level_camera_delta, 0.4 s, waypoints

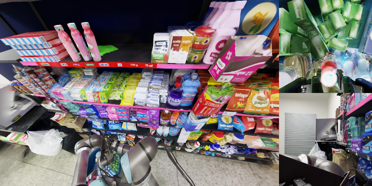R -410 875 277, -96 0 29, 29 0 96, 87. L -598 1585 258, 0 100 0, -34 0 -94, 33. Camera 1773, -6 70 71, 100 8 0

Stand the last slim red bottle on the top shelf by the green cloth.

R500500500500500500501 L500327501500500500467
